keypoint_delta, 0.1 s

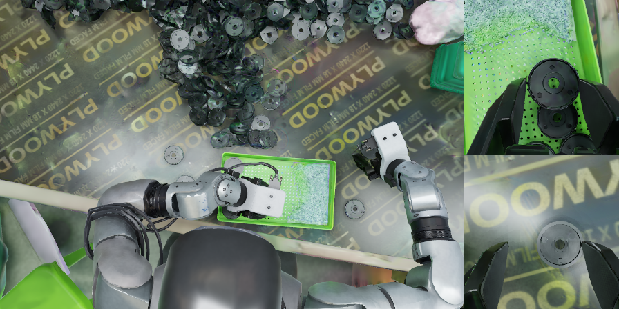R 313 849 94, -18 88 44, 94 2 34, 58. L 84 822 -16, 61 78 -17, -24 -2 -97, 43. Camera 878, 2 99 10, 100 -2 0

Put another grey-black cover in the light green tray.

R507499502499500502508497505 L505498499506498515500496487
